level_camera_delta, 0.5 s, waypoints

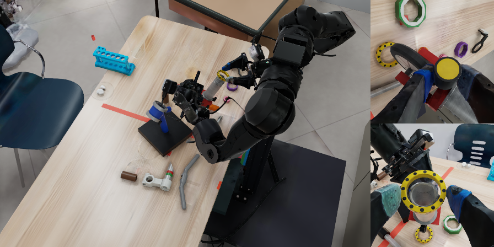R 137 1012 879, -98 4 -17, -17 4 98, 45. L 35 1103 865, 19 76 63, 36 -65 67, 22. Camera 1240, 0 83 56, 100 0 0

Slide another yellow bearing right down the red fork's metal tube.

R495512498500500500455 L500500500500500500478
